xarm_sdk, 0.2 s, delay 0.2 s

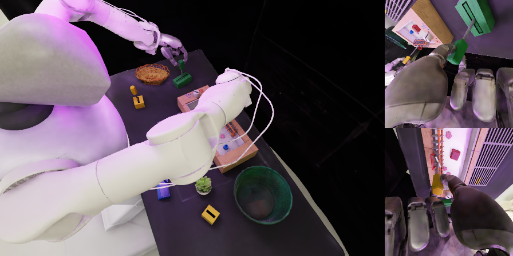R 581 12 194, 17 -6 -98, -62 -78 -6, 19, tips -46 -82 197, -43 -108 196, -26 -77 97, -6 -79 92, 12 -86 83. L 546 350 130, 13 -47 -87, 96 27 0, 17, tips -44 83 193, -43 113 194, -27 81 94, -5 83 90, 13 89 80. Camera 208 -429 891, 24 47 -85, 89 -46 0
right.set_servo_cartesian([581.4, 12.1, 193.6, -176.8, -9.9, -39.2])
right.set_gripper_position(166)
right.move_thumb(-45.9, -81.7, 196.7)
right.move_index(-43.2, -107.9, 195.5)
right.move_middle(-26.3, -77.1, 96.6)
right.move_ring(-6.3, -78.7, 91.9)
right.move_little(12.1, -85.8, 82.7)
left.set_servo_cartesian([545.6, 349.9, 130.3, 179.9, 29.2, 105.6])
left.set_gripper_position(152)
left.move_thumb(-44.1, 83.3, 192.7)
left.move_index(-43.2, 112.6, 193.9)
left.move_middle(-27.2, 81.1, 94.5)
left.move_ring(-5.3, 82.8, 90.1)
left.move_little(12.7, 88.9, 79.6)

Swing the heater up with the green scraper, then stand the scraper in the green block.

right.set_servo_cartesian([543.5, -14.1, 214.9, -176.7, -9.9, -39.3])
right.set_gripper_position(0)
right.move_thumb(-45.8, -81.7, 196.7)
right.move_index(-43.2, -107.8, 195.5)
left.set_servo_cartesian([545.5, 350.1, 130.2, 179.9, 29.3, 105.6])
left.set_gripper_position(0)
left.move_thumb(-44.2, 83.1, 192.8)
left.move_index(-43.2, 112.4, 193.8)
